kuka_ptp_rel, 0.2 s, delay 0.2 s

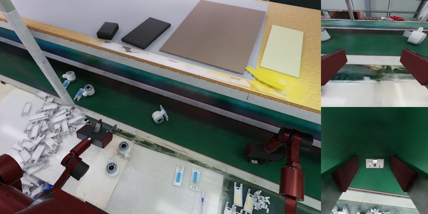R joints 157 -77 -116 -36 29 99 -10, 624 -377 3, 1 -1 -100, 24 -97 1, 54. L joints -63 -92 105 -131 25 39 -18, 463 426 79, 93 1 -37, 2 -100 2, 92. Camera 84 -66 952, 56 25 -79, 40 -91 0

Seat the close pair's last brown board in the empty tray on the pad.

R: PTP_REL {A1 -0.04, A2 0.20, A3 -0.01, A4 0.00, A5 0.63, A6 -0.05, A7 -0.05}
R: GRIP(26.2)
